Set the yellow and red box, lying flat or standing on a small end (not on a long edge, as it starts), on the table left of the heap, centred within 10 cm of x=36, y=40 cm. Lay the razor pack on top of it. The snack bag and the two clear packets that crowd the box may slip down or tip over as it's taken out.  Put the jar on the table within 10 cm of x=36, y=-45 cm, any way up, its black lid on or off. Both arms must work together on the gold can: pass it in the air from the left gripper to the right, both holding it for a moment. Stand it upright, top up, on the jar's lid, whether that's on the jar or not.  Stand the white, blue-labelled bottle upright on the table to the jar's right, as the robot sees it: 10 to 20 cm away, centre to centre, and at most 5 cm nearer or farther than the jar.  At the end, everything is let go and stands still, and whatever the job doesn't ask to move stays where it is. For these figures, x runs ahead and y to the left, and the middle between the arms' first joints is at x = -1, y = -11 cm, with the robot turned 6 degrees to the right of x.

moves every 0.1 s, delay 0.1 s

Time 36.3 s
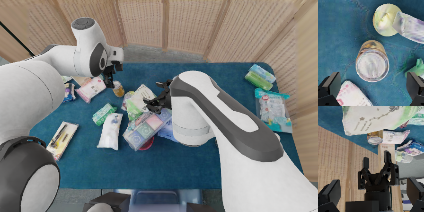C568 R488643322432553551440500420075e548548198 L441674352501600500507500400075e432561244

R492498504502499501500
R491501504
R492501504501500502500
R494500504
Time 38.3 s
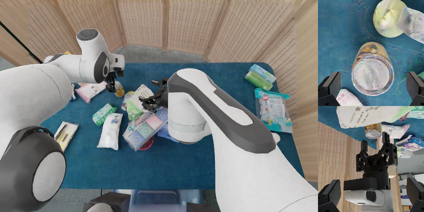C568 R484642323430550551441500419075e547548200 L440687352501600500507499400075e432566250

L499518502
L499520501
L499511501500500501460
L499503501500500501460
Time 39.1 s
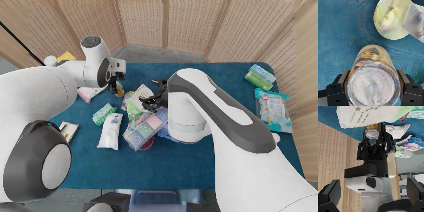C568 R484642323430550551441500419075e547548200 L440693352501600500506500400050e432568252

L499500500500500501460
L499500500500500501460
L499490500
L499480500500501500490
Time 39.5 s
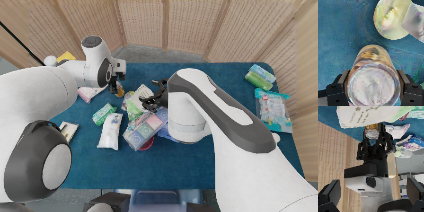C568 R484642323430550551441500419075e547548200 L440693352501600500506500400050e432567251

L499463500499507500490
L500455500499512500490
L500448500499514500490
L500445500500515500490
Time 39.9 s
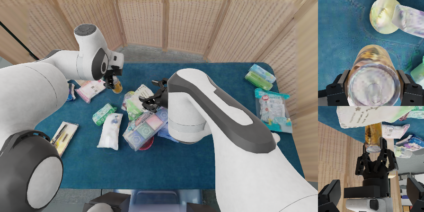C568 R484642323430550551441500419075e547548200 L439675353501600500491500400050e431562245

L501444499500516501490
L503444498500516501490
L515452490499516500490
L526458484499517500490
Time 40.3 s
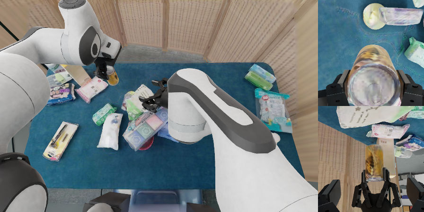C568 R484642323430550551441500419075e547548200 L442652351500600500468500405050e432556236

L532475480499513500490
L531488481500508500490
L528496482500507500490
L517496489500504500490
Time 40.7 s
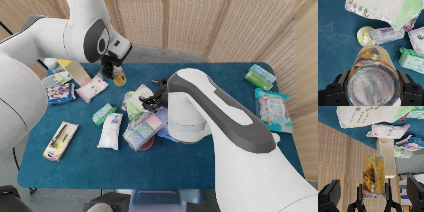C568 R484642323430550551441500419075e547548200 L455646343499600499453499412050e434553229

L518493488500504499490
L520495487500505499490
L525496484500505500490
L522496487500504500490
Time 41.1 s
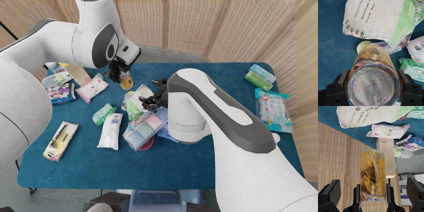C568 R484642323430550551441500419075e547548200 L464644337500600499447499415050e435551225

L509497494
L506498496500502500490
L508497495
L511497493500502500490
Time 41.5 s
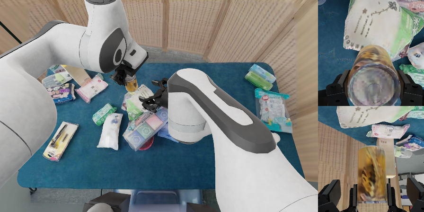C568 R484642323430550551441500419075e547548200 L467643335500600499444499417050e436551223

L509497495
L506498496500501500490
L506497496
L507497496500502500490
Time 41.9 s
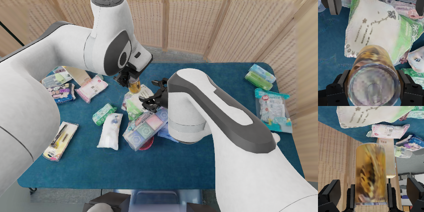C568 R484642323430550551441500419075e547548200 L470643333500600499442499418050e437550222

L506497496
L504498497
L502498498
L501498500
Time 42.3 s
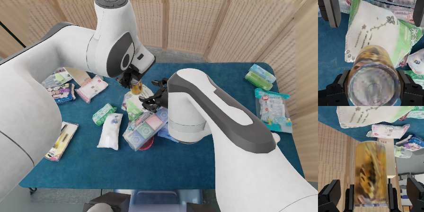C568 R484642323430550551441500419075e546549201 L472642332500600499441499419050e437550221

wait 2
R491507508
R483514516
R485513514
R489509511
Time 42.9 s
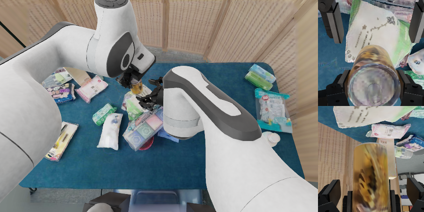C568 R479647328430551550441499419075e544550205 L472642332500600499441499419050e437550221

R490504508
R490506507
R491509507
R493504507
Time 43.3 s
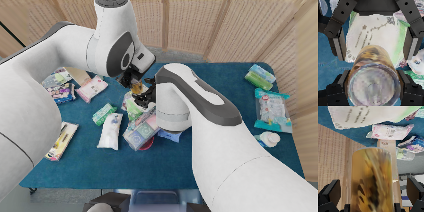C568 R476649330430550551441500419075e541553210 L472642332500600499441499419050e437550221

R492504507
R495504504
R497503503
R496501503
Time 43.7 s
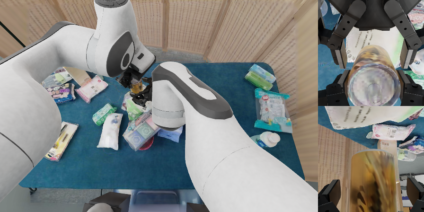C568 R473651332430550551441500419075e540554213 L472642332500600499441499419050e437550221

R495503504
R494505504
R495503504
R496502503
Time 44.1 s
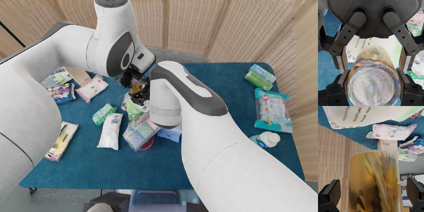C568 R471652334430550551441500419075e539555215 L472642332500600499441499419050e437550221

R498500501500500499460
R500500500500500499460
R501499500500500500460
R500499499500500500460
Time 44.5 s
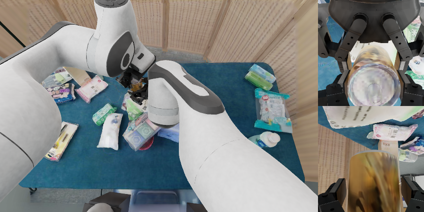C568 R471652334430551551441500419054e538555216 L472642332500600499441499419050e437550221

R500499499500500500460
R501499499500500500460
R501499499500500500460
R500499499500500500460
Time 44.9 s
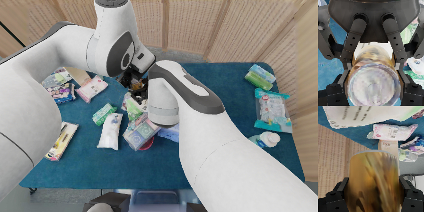C568 R471652334430551551441500419050e538555216 L472642332500600499441499419050e437550221

hold
hold
L500500500500500500535
L500499500500500500535
L500499500500500500535
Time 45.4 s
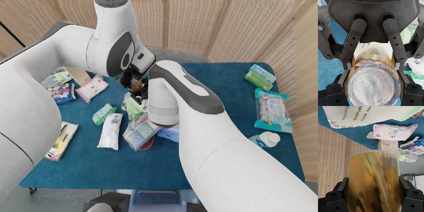C568 R471652334430551551441500419050e538555216 L472642332500600499442499419059e437550221

L500500500500501500527
L499490499500501500517
L499478499500501500508
R514500493 L493467498
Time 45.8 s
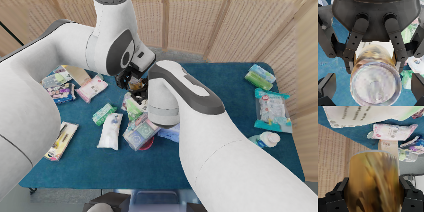C568 R471652334430551551441500419050e539555214 L472638332500600500442500419085e437550220

R527500487 L487467497
R525499487 L488481498
R523499488 L484490498
R523501487 L480493497
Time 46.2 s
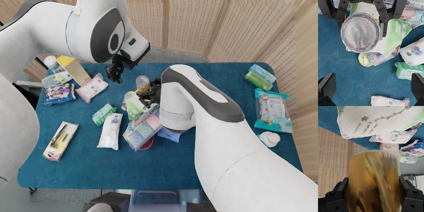C568 R480652330431551551441500419050e543552210 L468628332500600499441499419085e436549216

R533500483 L472489496
R524497488 L480491496
R521499488 L487496497
R524501487 L488497498
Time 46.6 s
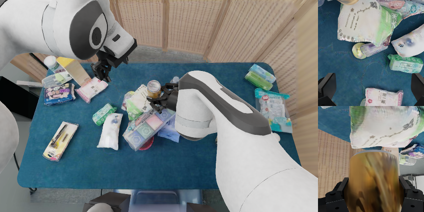C568 R491652324431551551441501419050e547550204 L460624331500600499441499419085e435548214

R534500483 L482494497
R525497488 L486495497
R520499488 L496499498
R524501487 L501503499
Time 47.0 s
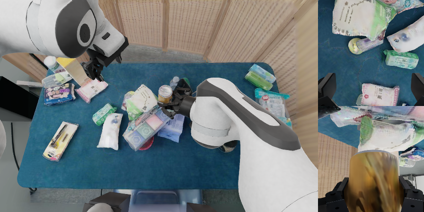C568 R502652319431551551441501419050e551548198 L455622330500600499441499419085e434548212

R534500483
R525498487
R520499488
R523500487
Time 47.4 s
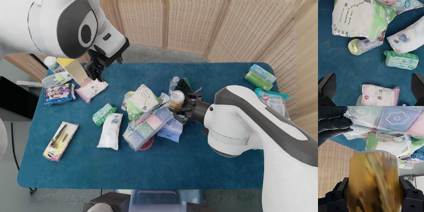C568 R513652313431551551441501419050e554547192 L455622330500600499441499419085e434548212

R534500484
R524499487
R521501489500501501490
R524503487
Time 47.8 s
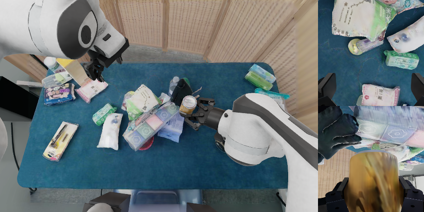C568 R524653308431551552440500420050e557546186 L455622330500600499441499419085e434548212

R534502483500502500490
R523500487
R520502489500501500490
R524505488500502501490
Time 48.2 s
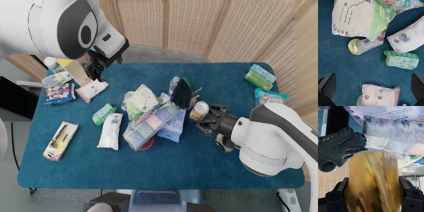C568 R534654302432551553438501421050e559546182 L455622330500600499441499419085e434548212

R535505484500503501490
R523502487
R519503489500501500490
R523506488500503500490
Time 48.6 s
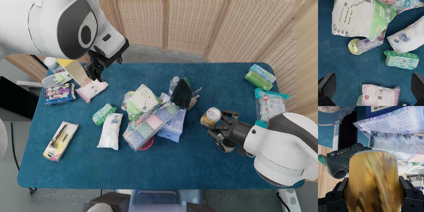C568 R545656297434551556436500423050e561546178 L455622330500600499441499419085e434548212

R534508484500504500490
R523504488
R520504490500502501490
R524506488500503501490
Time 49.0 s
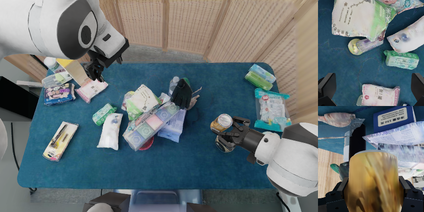C568 R556659292437551559432500427050e562546176 L455622330500600499441499419085e434548212

R533508483500504500490
R522504488501502501490
R519506491500502501490
R520509490500503500490
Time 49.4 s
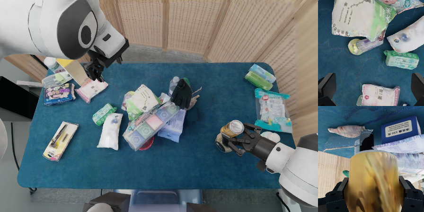C568 R567661287440550562428500430050e563547176 L455622330500600499441499419085e434548212

R525511488500503500490
R518507490
R510504495500501501490
R507507498
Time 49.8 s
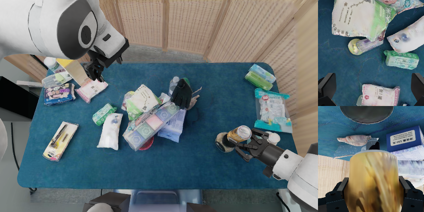C568 R575665283442551564426500433050e564547178 L455622330500600499441499419085e434548212

R503509499
R503511499
R503508501
R503506501
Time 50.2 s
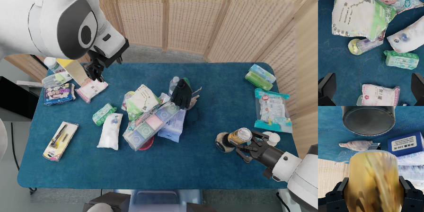C568 R576669282442550564426500433050e565547181 L455622330500600499441499419085e434548212

R503507500
R502507500
R502505501
R501502501
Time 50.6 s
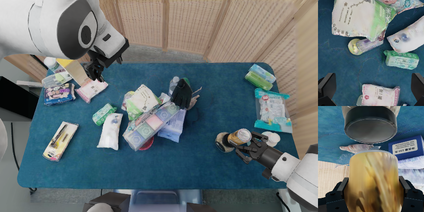C568 R577671282442550564426500433050e565547184 L455622330500600499441499419085e434548212

hold
hold
hold
R501506501
R501511501
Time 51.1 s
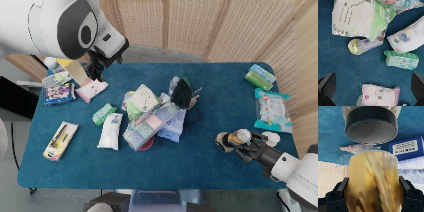C568 R577672282442550565426500433050e566547186 L455622330500600499441499419085e434548212

R500513501
R500506502
R500504502
R500506501
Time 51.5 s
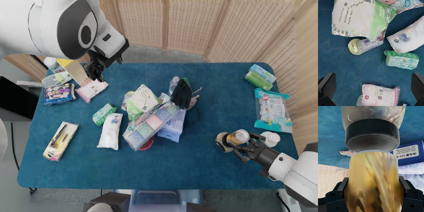C568 R577675282442550565426500433050e567547191 L455622330500600499441499419085e434548212

R500507500
R500506501
R501505501
R500504501
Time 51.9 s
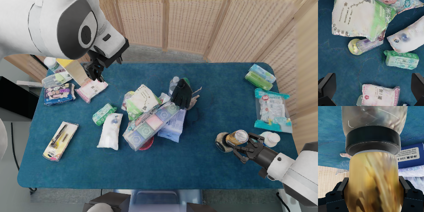C568 R577678282442550564426500433050e567548193 L455622330500600499441499419085e434548212

R500502501
R500499501500501500528
R500499500500501500528
R499500499500500500528
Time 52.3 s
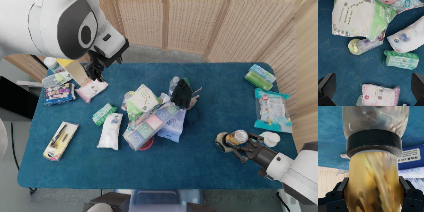C568 R577678282443550565425500434057e567548195 L455622330500600499441499419085e434548212

R499500499500500500521
R499501499499500500513
R500501499499500500505
hold
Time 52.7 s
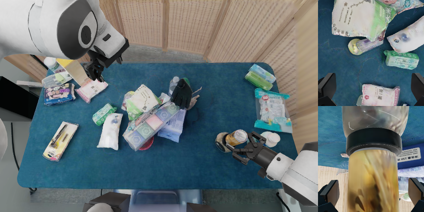C568 R577678282443550565425500434078e567548193 L455622330500600499441499419085e434548212

hold
R507494491
R514486484
R517477480
R515476480
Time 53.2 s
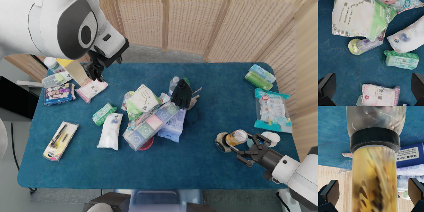C568 R582673278443550565425500434078e566547185 L455622330500600499441499419085e434548212

R510467484
R510457486
R508455488
R507463489
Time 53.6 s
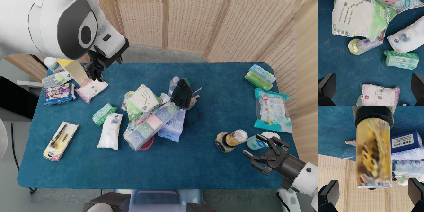C568 R587656272443550566425501434078e562548167 L455622330500600499441499419085e434548212

R502484494
R500496498
R498504499
R499502500
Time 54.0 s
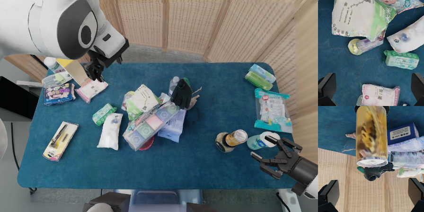C568 R587652271443550565425500434078e559549159 L455622330500600499441499419085e434548212

hold
hold
hold
hold
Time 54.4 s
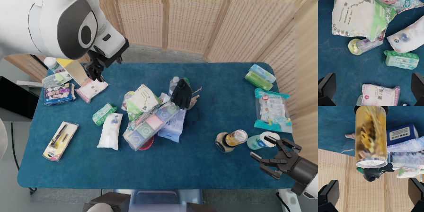C568 R587652271443550565425500434078e559549159 L455622330500600499441499419085e434548212

hold
hold
hold
hold
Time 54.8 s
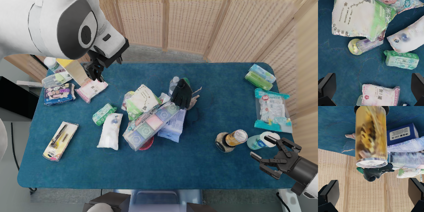C568 R587652271443550565425500434078e559549159 L455622330500600499441499419085e434548212

hold
hold
hold
hold
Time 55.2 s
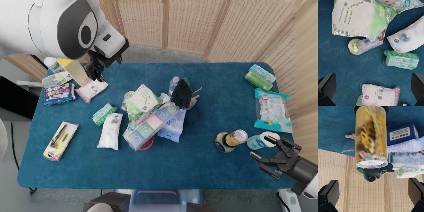C568 R587652271443550565425500434078e559549159 L455622330500600499441499419085e434548212

done
